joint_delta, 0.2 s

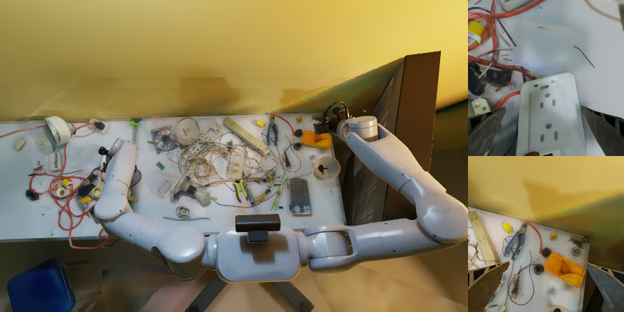R joints -102 30 92 -114 123 34 -9, 459 -300 325, 55 15 -82, 25 -97 -1, 82. L joints 33 -28 -3 -56 -136 7 59, 407 636 58, 6 59 -80, 93 -32 -17, 81. Camera 7 51 1341, 31 0 -95, -3 -100 -2

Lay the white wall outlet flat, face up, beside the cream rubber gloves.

L494479497534494514503501
